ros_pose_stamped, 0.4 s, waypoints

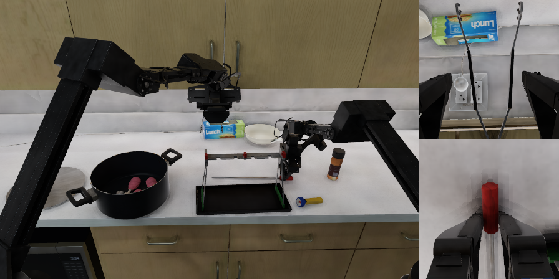R 591 -253 13, 5 0 -100, -100 8 -5, 13. L 603 6 286, 67 0 -74, 1 100 0, 65. Camera -189 44 591, 88 -3 -47, -3 -100 0
right_pose: {position: {x: 0.5914, y: -0.2532, z: 0.0131}, orientation: {x: -0.679, y: 0.734, z: -0.017, w: 0.017}}
right_gripper: {position: 0.0135}
left_pose: {position: {x: 0.6033, y: 0.0065, z: 0.2855}, orientation: {x: 0.003, y: 0.934, z: 0.000, w: 0.359}}
left_gripper: {position: 0.0647}

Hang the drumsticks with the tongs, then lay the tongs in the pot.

right_pose: {position: {x: 0.5899, y: -0.2580, z: 0.0667}, orientation: {x: -0.679, y: 0.734, z: -0.014, w: 0.012}}
right_gripper: {position: 0.0000}
left_pose: {position: {x: 0.6324, y: 0.0076, z: 0.2772}, orientation: {x: 0.002, y: 0.934, z: 0.002, w: 0.358}}
left_gripper: {position: 0.0648}
